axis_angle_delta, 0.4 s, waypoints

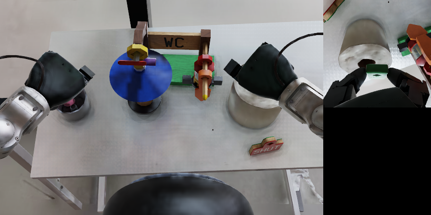R 374 -154 146, 47 -10 -88, 41 90 12, 34, tips -15 65 132, -16 108 130, -50 44 61. L 331 212 161, 14 12 -98, 69 -72 1, 38, tips 29 62 122, 32 108 128, 53 42 46. Camera -8 5 766, 46 3 -89, 1 -100 -3

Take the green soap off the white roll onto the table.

right position: -3.6 3.6 1.5; rotation: 0.61 0.73 -0.29 27.5; gripper: 0.0; middle: 0.0 0.0 0.0
left position: 0.0 0.0 0.0; rotation: -0.90 0.10 -0.43 0.1; gripper: 4.5; thumb: 0.0 0.1 0.0; index: 0.0 0.0 0.0
